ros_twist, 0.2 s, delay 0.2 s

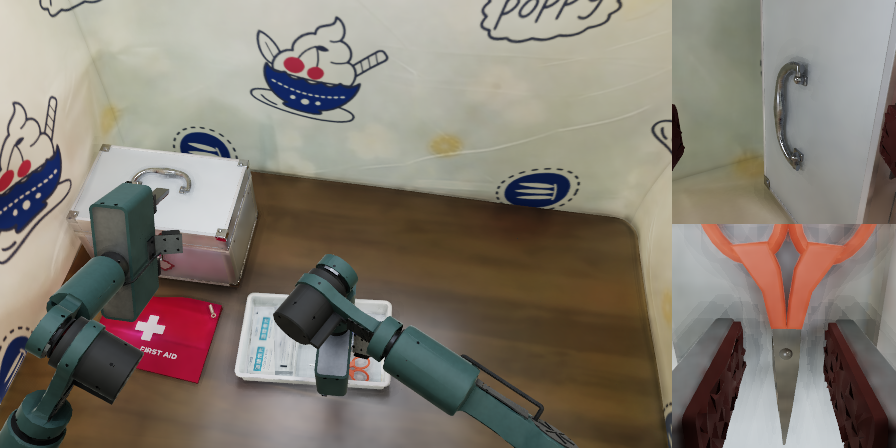R 437 -31 19, 1 0 -100, -100 6 -1, 23. L 551 216 241, 86 -10 -50, -49 5 -87, 60. Camera 63 -44 924, 58 2 -82, 4 -100 0

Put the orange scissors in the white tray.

right_twist: {linear: {x: 0.000, y: -0.005, z: 0.076}, angular: {x: 0.00, y: 0.02, z: -0.01}}
right_gripper: {position: 0.023}
left_twist: {linear: {x: 0.000, y: 0.000, z: 0.000}, angular: {x: 0.00, y: 0.00, z: 0.00}}
left_gripper: {position: 0.060}
